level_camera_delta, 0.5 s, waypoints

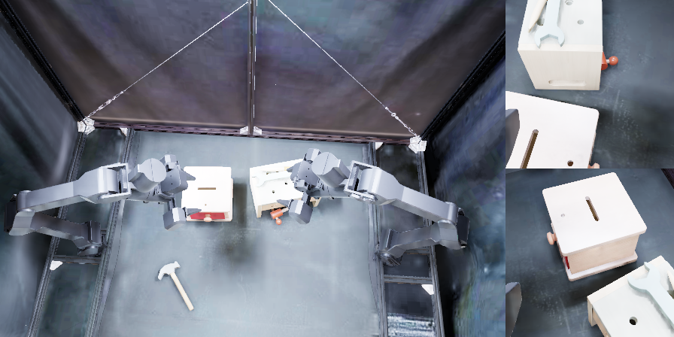R 96 1011 391, -73 64 24, 31 0 95, 86. L -144 1031 374, 74 66 15, 21 -1 -98, 85. Camera 1326, 1 92 40, 100 -1 0

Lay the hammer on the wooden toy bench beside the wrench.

L468539470507529507500
